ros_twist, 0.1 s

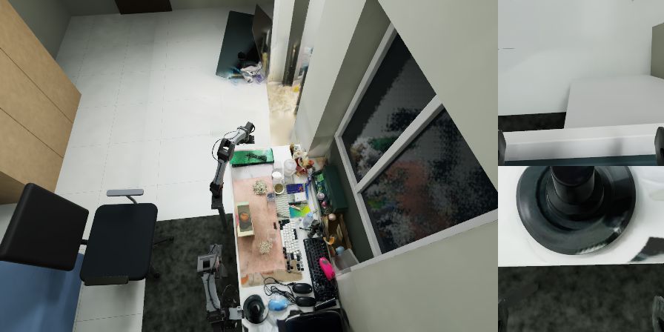R 127 -519 97, 50 5 -87, 7 -100 -1, 97. L 220 650 49, 1 26 -97, 100 5 3, 98. Camera 208 -498 1750, 2 48 -88, 100 -4 0

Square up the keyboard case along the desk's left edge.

right_twist: {linear: {x: 0.000, y: 0.000, z: 0.000}, angular: {x: 0.00, y: 0.00, z: 0.00}}
right_gripper: {position: 0.098}
left_twist: {linear: {x: -0.004, y: 0.002, z: 0.028}, angular: {x: 0.08, y: -0.01, z: -0.01}}
left_gripper: {position: 0.098}
